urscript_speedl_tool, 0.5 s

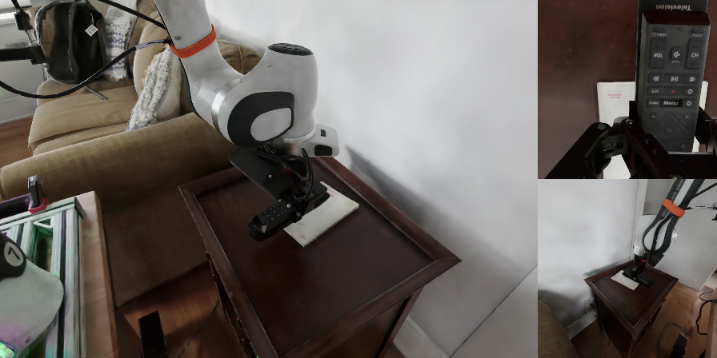R 33 474 458, 1 100 0, -61 0 79, 50. Camera 530, -2 64 77, 100 3 0

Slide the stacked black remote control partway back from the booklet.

speedl(in_tool([-0.003, -0.115, 0.006, 0.00, 0.00, -0.02]), a=5)
rq_move(226)
